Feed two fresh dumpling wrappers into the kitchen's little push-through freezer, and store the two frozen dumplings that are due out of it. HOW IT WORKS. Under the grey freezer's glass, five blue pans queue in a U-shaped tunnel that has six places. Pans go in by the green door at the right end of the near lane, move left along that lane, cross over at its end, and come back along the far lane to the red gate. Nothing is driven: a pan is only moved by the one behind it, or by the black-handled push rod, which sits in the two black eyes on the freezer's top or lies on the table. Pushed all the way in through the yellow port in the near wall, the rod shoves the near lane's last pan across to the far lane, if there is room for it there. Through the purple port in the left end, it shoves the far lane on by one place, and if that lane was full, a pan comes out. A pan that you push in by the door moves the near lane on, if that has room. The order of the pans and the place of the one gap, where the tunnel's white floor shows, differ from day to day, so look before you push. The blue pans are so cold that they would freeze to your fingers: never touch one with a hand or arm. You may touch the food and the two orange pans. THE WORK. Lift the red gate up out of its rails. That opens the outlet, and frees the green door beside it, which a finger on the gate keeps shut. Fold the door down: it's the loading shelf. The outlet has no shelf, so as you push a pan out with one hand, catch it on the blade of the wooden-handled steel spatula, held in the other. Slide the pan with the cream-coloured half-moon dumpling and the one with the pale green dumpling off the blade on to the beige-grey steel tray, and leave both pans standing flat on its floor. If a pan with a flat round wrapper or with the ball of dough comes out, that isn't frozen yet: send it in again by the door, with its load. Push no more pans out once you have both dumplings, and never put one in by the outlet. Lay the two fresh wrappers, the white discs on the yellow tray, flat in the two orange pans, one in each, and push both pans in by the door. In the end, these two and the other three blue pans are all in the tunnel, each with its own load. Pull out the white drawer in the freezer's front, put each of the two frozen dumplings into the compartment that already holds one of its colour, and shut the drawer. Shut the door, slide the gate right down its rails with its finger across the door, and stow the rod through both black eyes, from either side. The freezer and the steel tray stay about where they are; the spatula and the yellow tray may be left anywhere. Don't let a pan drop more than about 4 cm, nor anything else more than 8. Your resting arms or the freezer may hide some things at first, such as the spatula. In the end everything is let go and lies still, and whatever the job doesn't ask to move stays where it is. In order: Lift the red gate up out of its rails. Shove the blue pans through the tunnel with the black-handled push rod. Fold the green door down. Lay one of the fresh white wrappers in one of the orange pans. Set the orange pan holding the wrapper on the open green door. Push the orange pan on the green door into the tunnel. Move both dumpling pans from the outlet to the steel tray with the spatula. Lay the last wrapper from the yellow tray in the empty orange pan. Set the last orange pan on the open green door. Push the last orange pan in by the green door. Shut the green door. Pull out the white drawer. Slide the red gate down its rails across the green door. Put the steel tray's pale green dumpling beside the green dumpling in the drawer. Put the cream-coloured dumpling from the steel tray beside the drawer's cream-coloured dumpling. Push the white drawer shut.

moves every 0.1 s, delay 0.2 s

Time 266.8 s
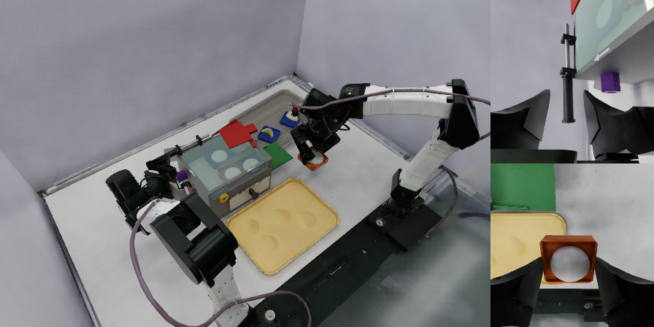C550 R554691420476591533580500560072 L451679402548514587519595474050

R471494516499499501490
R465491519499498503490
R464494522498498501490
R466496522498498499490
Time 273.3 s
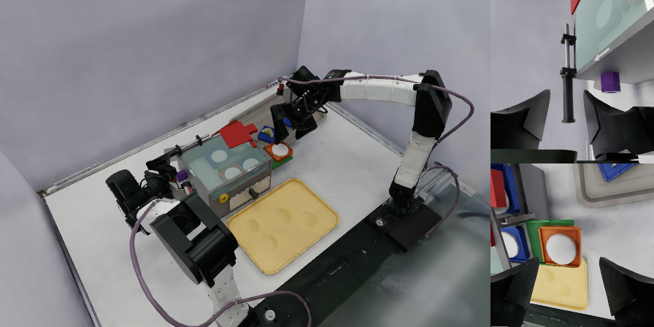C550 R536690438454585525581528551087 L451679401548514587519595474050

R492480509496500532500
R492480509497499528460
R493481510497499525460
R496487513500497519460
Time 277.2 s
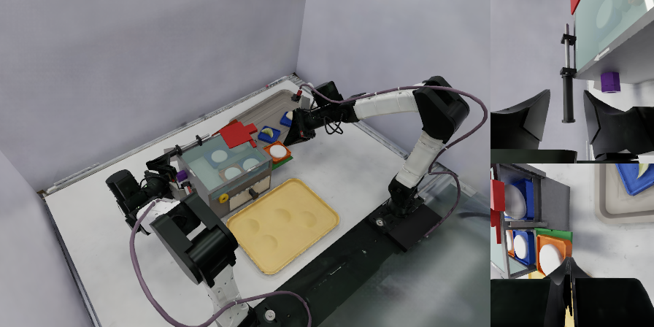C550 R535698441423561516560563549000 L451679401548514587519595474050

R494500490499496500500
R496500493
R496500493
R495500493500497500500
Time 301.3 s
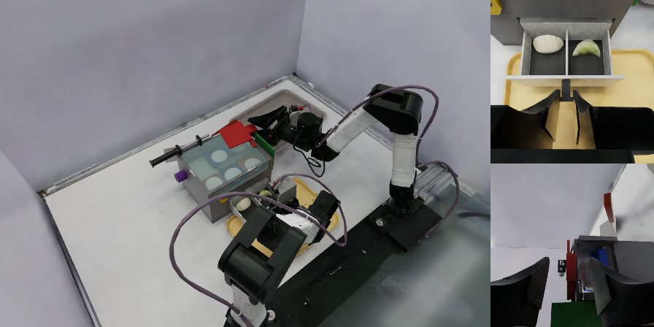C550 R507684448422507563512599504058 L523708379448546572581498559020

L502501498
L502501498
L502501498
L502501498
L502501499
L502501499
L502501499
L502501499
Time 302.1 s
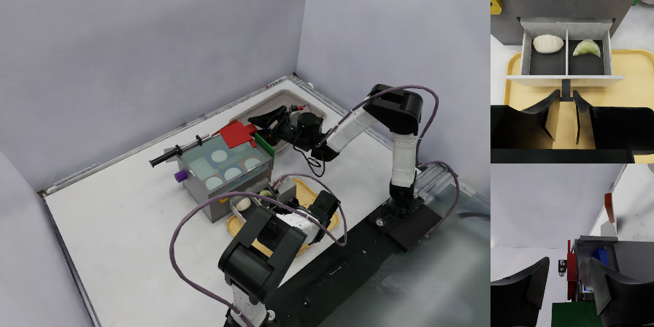C550 R507683448422506563511599504058 L523708378448546572580498559020

L502501499
L502501498
L502501498
R500500500500500500460 L502501498499500500531
R500500500500500500460 L502501499499500500531
R500500500500500500460 L502501499499500501529
R500500500500500500480
R500500500500500500486 L501499500499501503500
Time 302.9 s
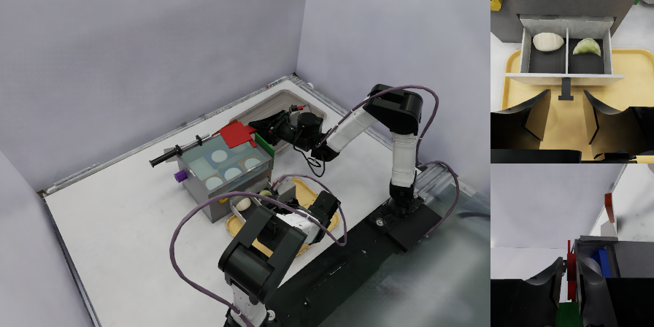C550 R507683448422506563511599504017 L524708378448547571580497560049

R500500500499500500489 L501498500498501503500
R500500500499500500489 L501498501498501503500
R500500500499500500489 L501498501498501503500
L505492498500501503500
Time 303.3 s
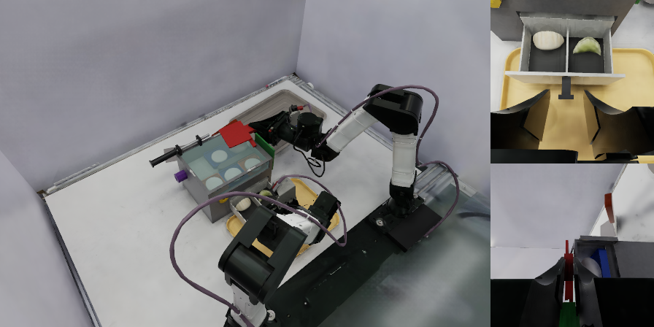C550 R507683448422506563512599505012 L524708378448548571579496561050

L508486493502500503500
L507483480501501504460
L501480470501501505460
L483478466499502506462
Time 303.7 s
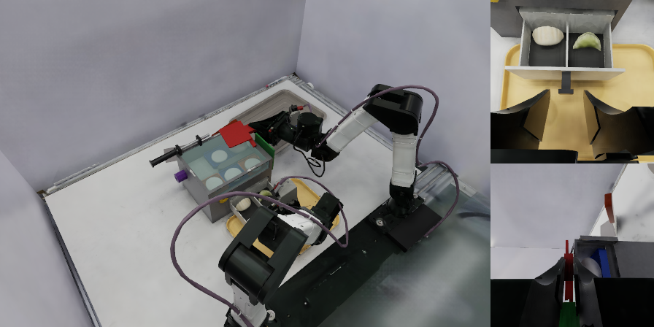C550 R507683448422506563512599505012 L526708376449549571580496560045

L467479466497503506489
L457485468495504507500
R499493501 L455490468494505508500
R498487501 L457492470493506509500
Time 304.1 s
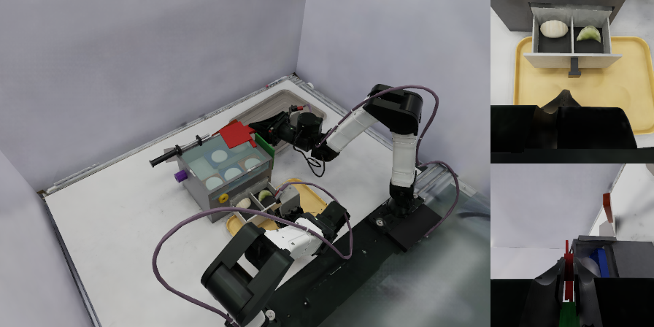C550 R507684448422507563512599504012 L525702367453549573582492557000

R497483502 L457493469492507510500
R498476502 L457492469492508510500
R497473502 L457492469492508510500
R498474502 L459494469491508511500
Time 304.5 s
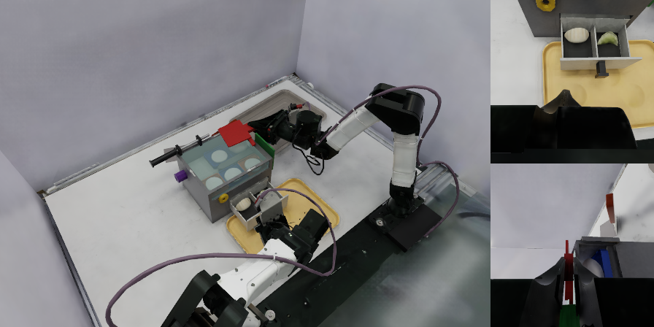C550 R506682448422507563513599504012 L514697358456549575583490554000

R499475503501499497490 L460496468490509511500
R501477504503498494490 L460497468490509512500
R502481504503498493490 L465500471489509511500
R505483505507497487490 L470498474490510511500
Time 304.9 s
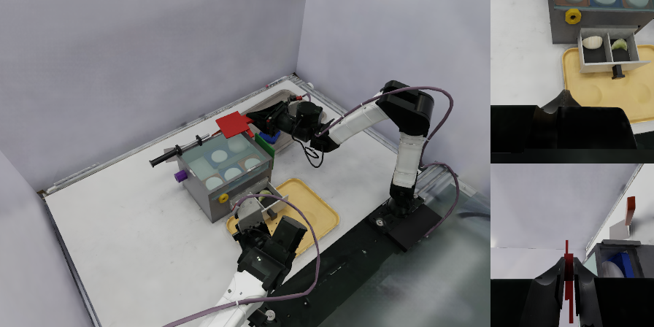C550 R505673449422506562511599505012 L502690350460548578585488551000

R509486509509497481490 L474495476491511510500
R512487511512497476490 L481495482492511509500
R513486510513497474490 L488494487494511508500
R513490509513498473490 L499496497494511507500
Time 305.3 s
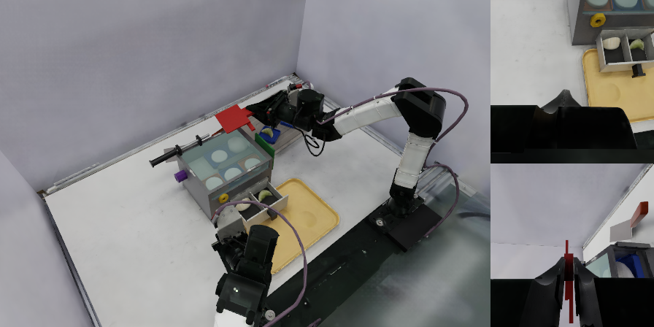C550 R505665450421509560520597511012 L491688342459548577585491551000

R512496509513499471490 L502495503497509505500
R511504509512499469490 L502493505499506504500
R510508509512499467490 L500492505500504504500
R509509508512499467490 L499491505501503504500
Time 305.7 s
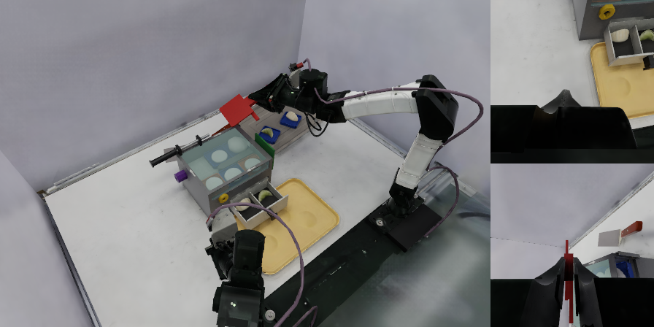C550 R507657452422517560537590524012 L489689339462551577588495547000

R509508508513499468490 L498491505501502504500
R508510508513499468490 L498491505501502504500
R506514507513499467490 L498491505501502504500
R503518505512498466490 L498491505501502504500
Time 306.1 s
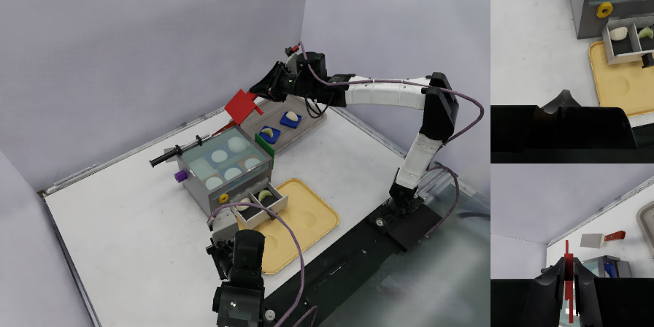C550 R508651453425526561555575535012 L490689339463552577589495546000

R503520504512498466490 L498491505501502504500
R504520505512499466490 L498491505501502504500
R505519505512499466490 L498491505501502504500
R504518505513499467490 L499492505501501503500
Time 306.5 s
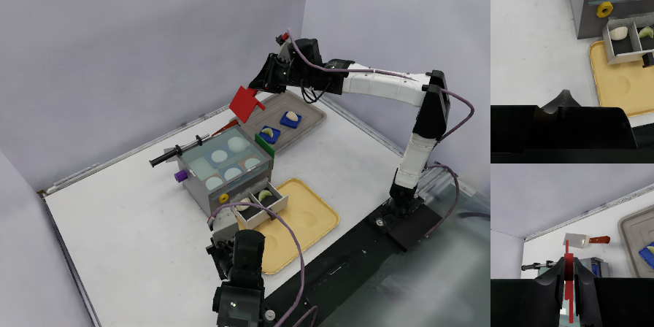C550 R507648453430535562569556546012 L490689339463551577589496546000

R505519505513499467490 L499493504
R505521504513500467490 L500495503
R505521504513500467490 L499495502
R504522504512500469490 L499495502
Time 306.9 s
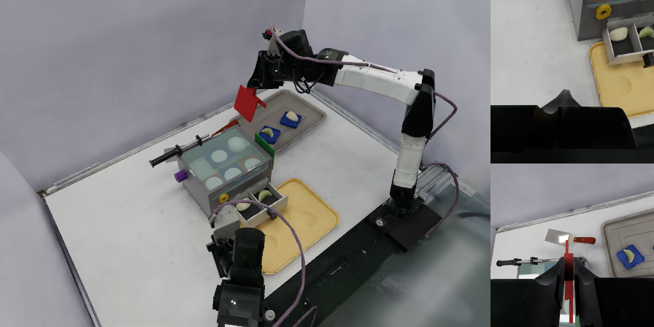C550 R506646453437542565578532554012 L489688340462551577590499544000

R505524503511500471490 L499495502
R501529502508502478490 L499496502
R498531500506503485490 L499496502
R497528501504504490490 L499496502
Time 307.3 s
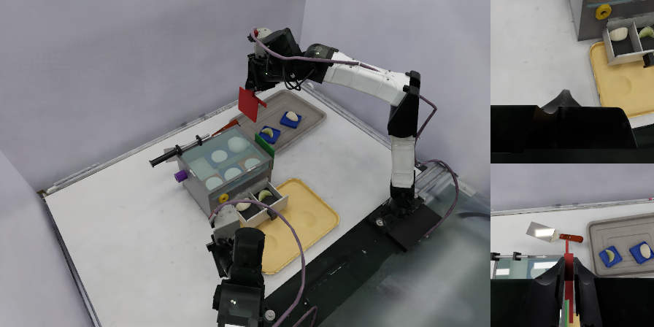C550 R504647452444547568580510559012 L489688340462551577590499544000

R497526500503504493490 L499497501
R497527501502504495490 L499497501
R496529500502504495490 L499497501
R496527501501504496490 L499497501
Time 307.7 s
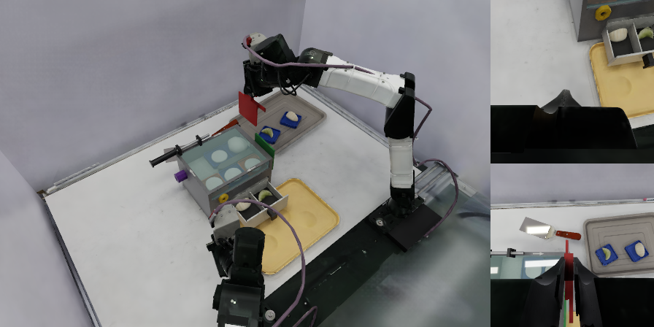C550 R503650449447548570581504559012 L489687340462551577590499544000

R496523501501504497490 L499497501
R496522502501504498490 L499497501
R496524503501504497490 L499498501
R499523503501503496490
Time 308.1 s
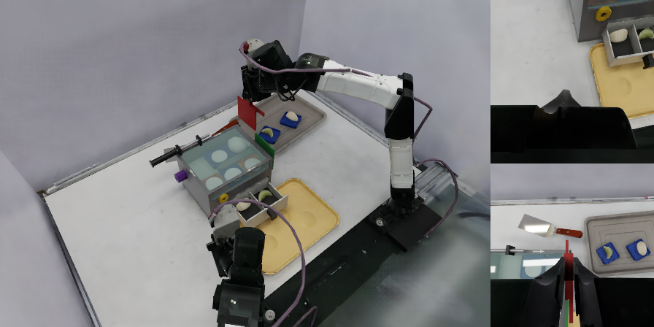C550 R502652448447549570580502559012 L489687340462550578589499545000

R501519504501502495490
R502518505501502495490
R502517505501502495490
R502518505501502495490
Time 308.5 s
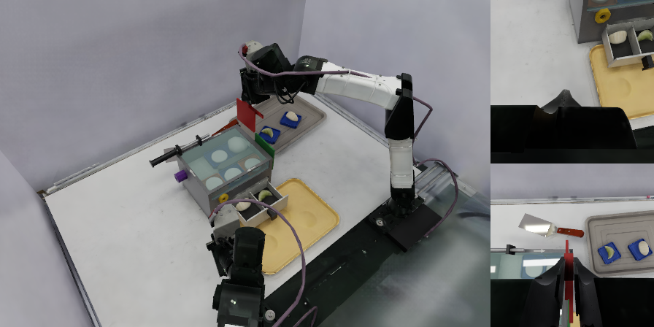C550 R501654447447549570580502560012 L489687341462550578589499545000

R502517505501502495490
R502518505501502495490
R502518505501502495490
R502518505501502495490
R502517505501502495490
R502517505501502495490
R502516505501502496490
R501515505501502496490
R501515505501502496490
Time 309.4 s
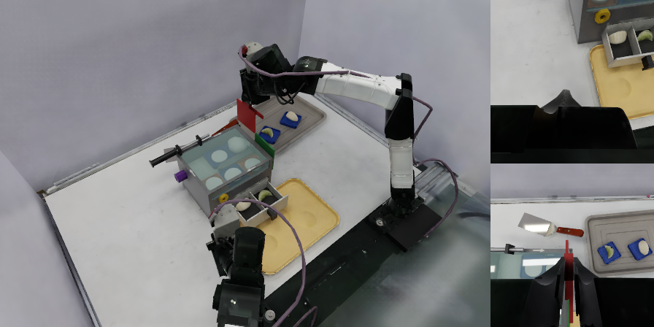C550 R501654447447549569580502560012 L489686341462550578590499545000

R501512505501502496490
R501512505501502496490
R501512505501502496490
R501512505501502496490
R501512505501502496490
R501511505501502497490
R501509504501502497490
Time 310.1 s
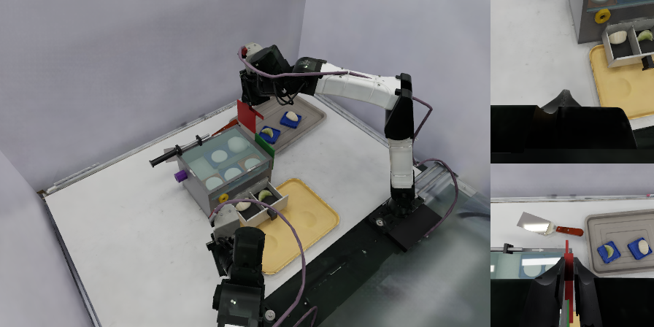C550 R502655447448550570581501559012 L489686341462550578590499545000

R502505503
R502503502
R502503502
R501503501
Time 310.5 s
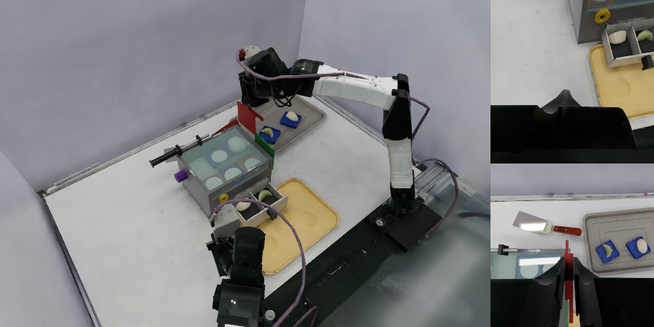C550 R502657448450550571581499558012 L489686341462550578590499544000

R501503501
R501503501
R501503501
R501503501
R501503501
R501503501
R501503501
R501503501
R500505500499499500490
R499507500
R498507500
R497504499498498502490
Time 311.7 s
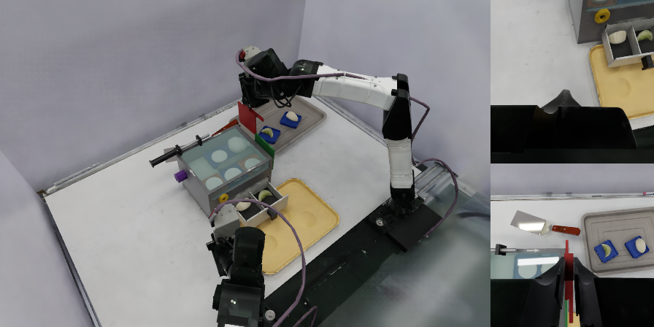C550 R502659448451551571582498558012 L489686341462550578590499544000

R496499499499498503490
R496497499499498503490
R497496499499498503490
R497496499499498503490
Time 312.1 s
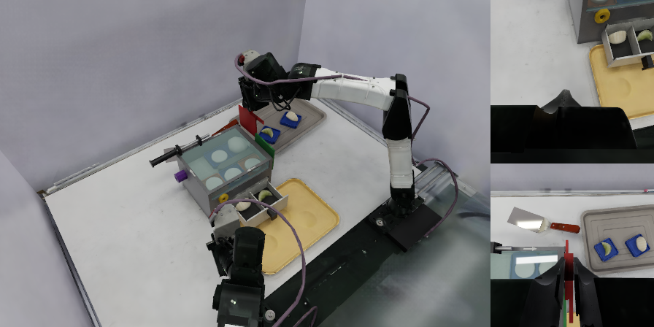C550 R502661448452552571582497558012 L489686341462550578590499544000

R497496498499498502490
R498496498499498502490
R498496499499498502490
R498496498499498502490
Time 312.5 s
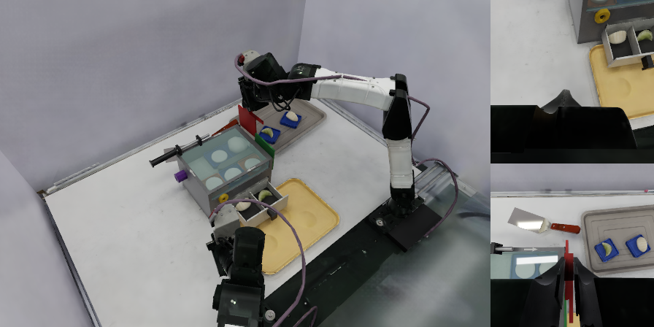C550 R502661448451551571581497558012 L489686341462550578590499544000

R498496498499498502490
R498496498499498502490
R498496498499498502490
R498496498499498503490
R498496499499498503490
R498496499
R499494499
R499493500
R500491500499499503490
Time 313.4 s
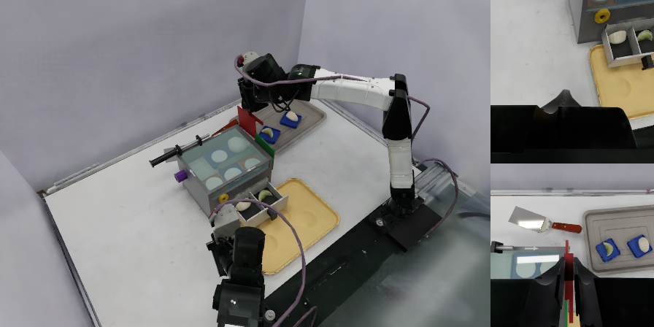C550 R501662448451552570581498559012 L489686341462550578590499544000

R500488500499499504490
R500488500499499504490
R500488500499500504490
R501490500500500503490
R501493500500500502490
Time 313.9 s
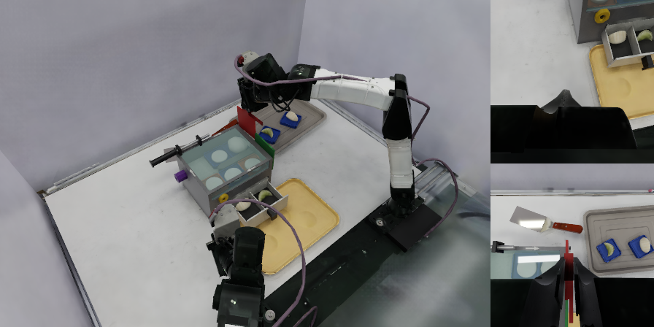C550 R501662448450552569581498559012 L489686341462550578590499544000

R501493500
R501493500
R501493500
R501493500
R501493500
R501493500
R501493500
R500493500
R501493500
R500493500
R500493500
R500493500
R501493500
R500494500
R499495500500501503490
R499497499501501503490
R499499499501501503490
R500503499
R500504498
R499504498
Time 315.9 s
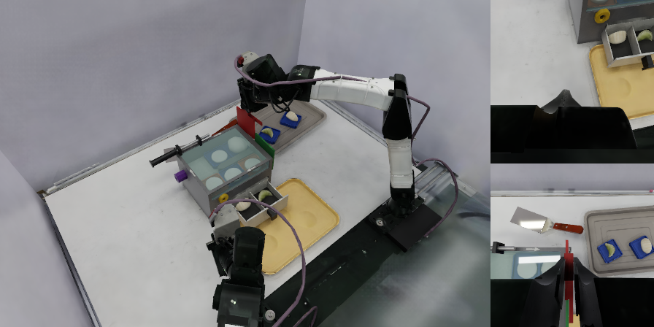C550 R501663448450552569581499559012 L489686341462550578590499544000

R498503498
R500502500502501502490
R501500501503500502490
R502499500505500503490
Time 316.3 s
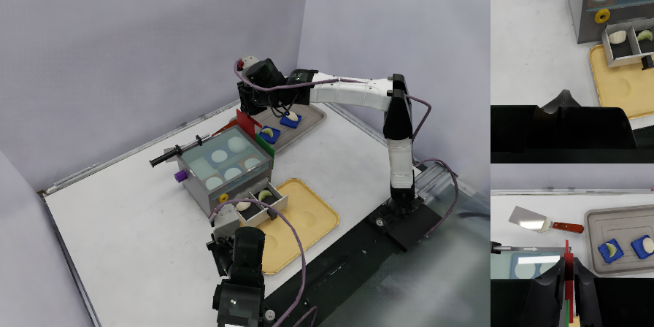C550 R501666448450551570581499559012 L489686341462550578590499544000

R502497498506500504490
R502495496507500505490
R503493497507501505490
R504493497507501505490
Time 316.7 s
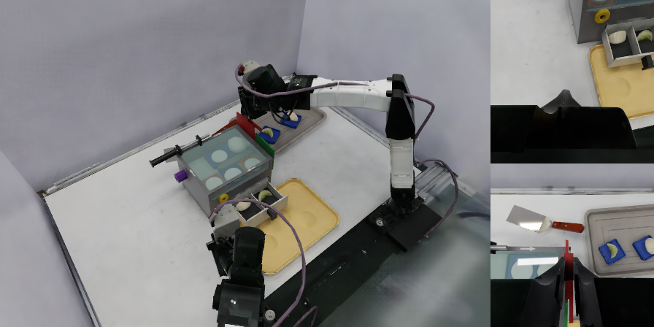C550 R501669448449549570580499559012 L489686341462550578590499544000

R503494498506502504490
R502495498504502503490
R501496499502502501490
R501496498
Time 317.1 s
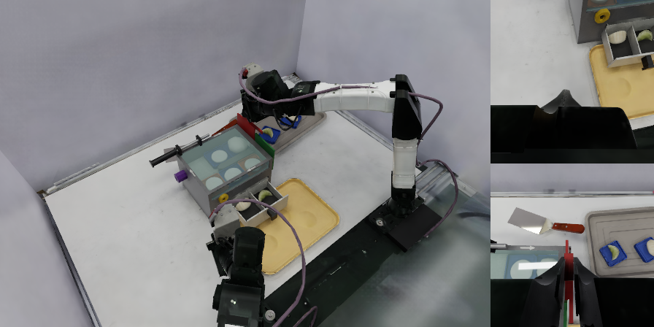C550 R502670447447545572580500560012 L489686341462550578590499544000

R501495498
R501495499
R501495498
R501495498
R501495498
R501495499
R501495498
R501495499
R501496499
R501496499
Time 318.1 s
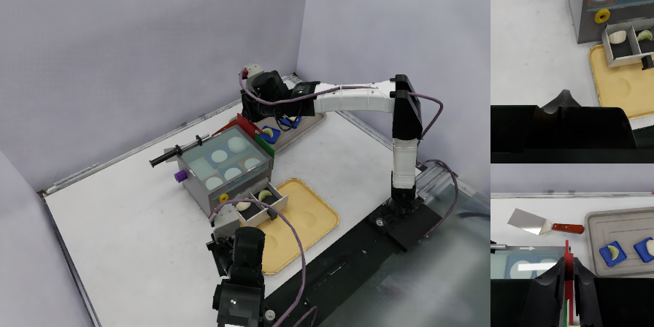C550 R502670447447545572581500559012 L489686341462550578590499544000

R501496499
R501496499
R500501498501501502490
R499506498501500503490
R499514498501500503490
R499519499
R498514499
R497511499
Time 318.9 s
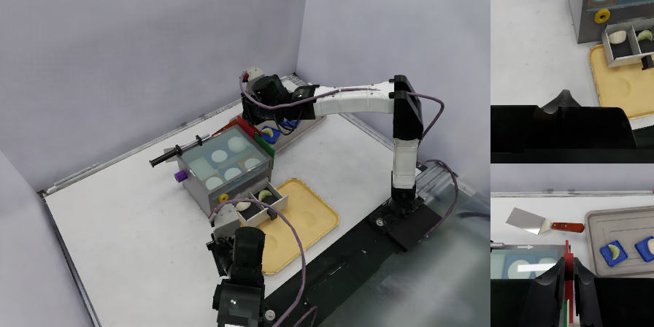C550 R502673447447544572581500559012 L489686341462550578590499544000

R498510500
R498511500
R499512500500500500490
R499511500
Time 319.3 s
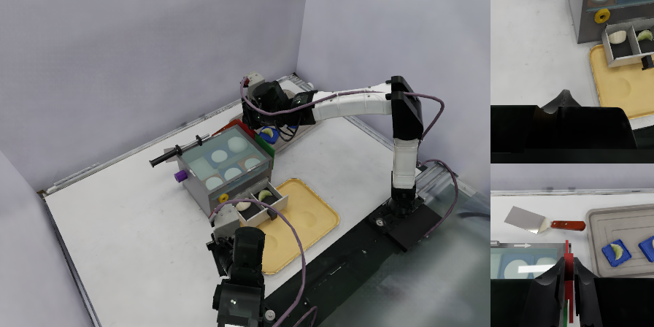C550 R502676447447543573581500559012 L489686341462550578590499544000

R499512500
R499512500
R500509500500500500529
R500505500500500499529
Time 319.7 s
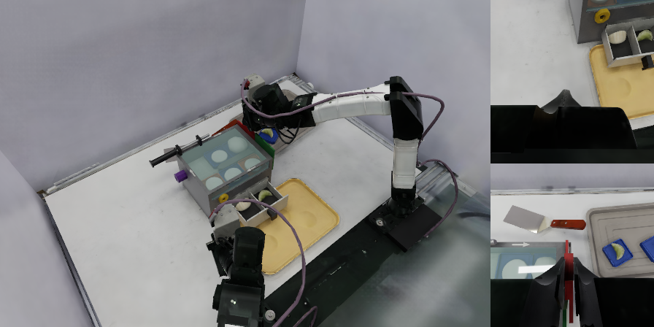C550 R502678447447543573581501559012 L489686341462550578590499544000

R500505500500500499526
R501507499
R501507499
R501507499
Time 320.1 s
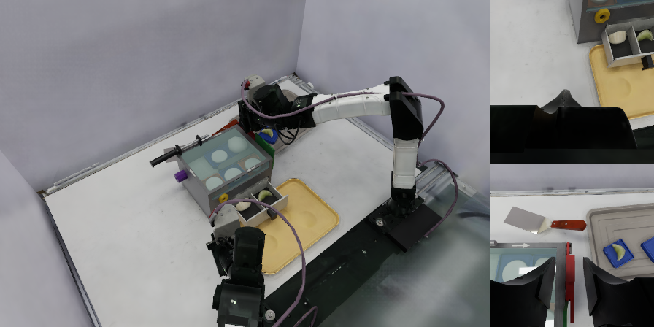C550 R502678447446542573581501559040 L489687341462550578590499544000

R501507499
R501507499
R501507499
R501506499
R501506499
R500504499
R500504499
R500503499
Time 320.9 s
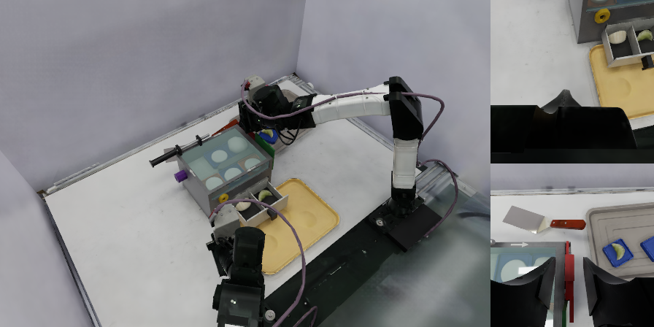C550 R502679447447543573581501559040 L489687341462550578590499544000

R500503499
R500503499
R500503500
R500503500
R500503500
R500503500
R500503500
R500503500
R504495496500501499500
R507487493500502500500
R513476487
R518464483
R525455494501496502540
R531452507503490504540
R534462521504486504538
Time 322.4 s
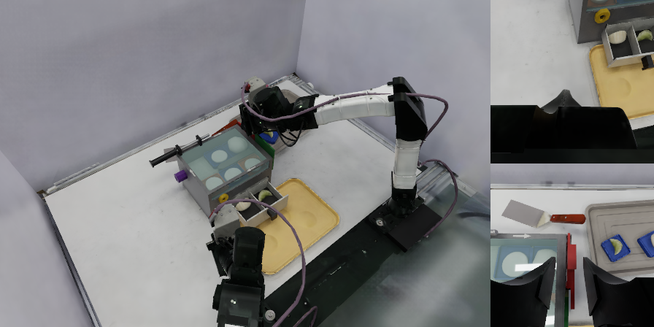C550 R504676443447544573580498559045 L489687341462550578590499544000

R535476530505483502511
R527484532505481502507
R514500528504480502500
R506511524503480503500
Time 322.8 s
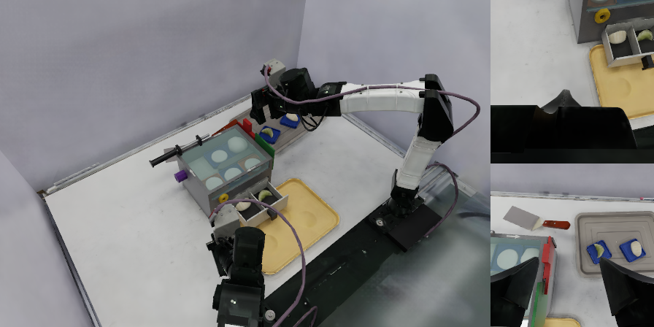C550 R517666450441540570576498565088 L489687341462550578590499544000

R500519523503481503500
R496512515502484504500
R493514515502486505500
R491521515502488505500
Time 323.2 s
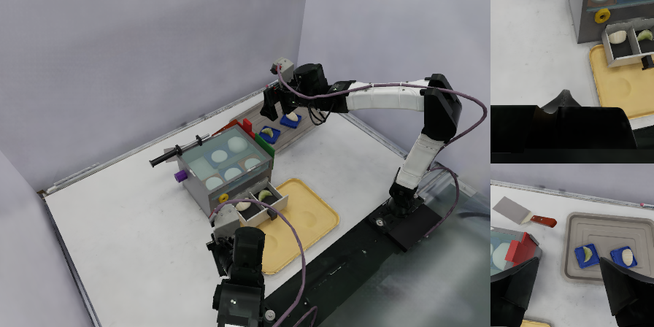C550 R523672459434540563568497573088 L489687341462550578590499544000

R492533518501489504500
R494529516501492503500
R494526516502492504500
R494523516503492506500
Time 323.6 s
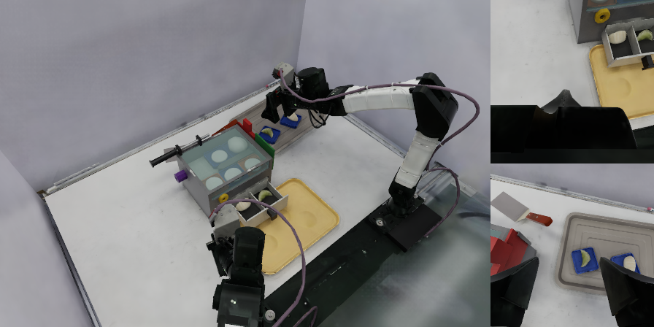C550 R523681465429540558563498578088 L489687341462550578590499544000

R494526520503492506500
R497533522503493505500
R496531520503493505500
R495524516503493505500
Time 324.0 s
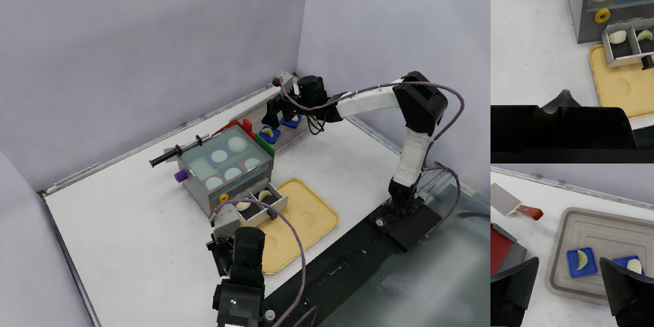C550 R524691470427539556560498580088 L489687341462550578590499544000

R494514513503493505500
R494508512504494505500
R495506510503494505500
R496508509503495504500
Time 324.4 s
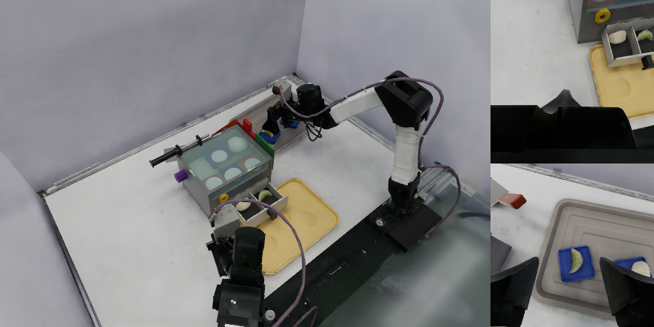C550 R524702474425538554558498581088 L489687341462550578590499544000

R497509507502495503500
R498508506502496503500
R498505504501496503500
R497504506501496503500
